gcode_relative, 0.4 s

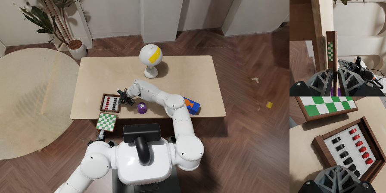R 468 157 46, -2 58 -82, 60 66 45, 0. L 273 266 30, 97 -23 1, -2 -2 100, 6. Camera -133 0 1251, 47 -3 -88, -6 -100 0

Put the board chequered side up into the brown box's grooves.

T2 G91 G1 X3.5 Y-0.5 Z-1.7 A-0.7 B0.4 C0.1 S0.0
